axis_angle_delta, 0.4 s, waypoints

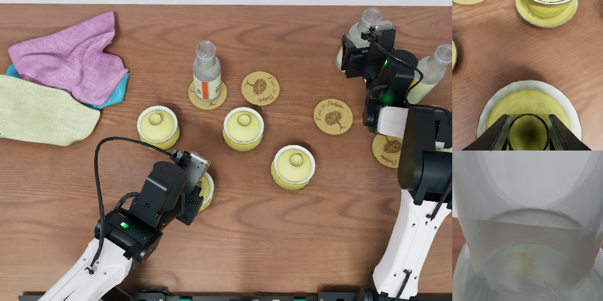R 599 -278 91, 96 17 -22, 18 -98 -1, 60. L 247 102 95, 58 -35 -74, -51 -86 0, 27. Camera 23 45 913, 34 -2 -94, 0 -100 2

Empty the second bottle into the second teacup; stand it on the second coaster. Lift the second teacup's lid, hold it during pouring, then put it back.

right position: -0.1 0.3 0.2; rotation: -0.06 -0.75 -0.65 0.3; gripper: 4.9
left position: 0.0 0.0 0.0; rotation: -0.88 0.45 -0.14 0.1; gripper: 1.5
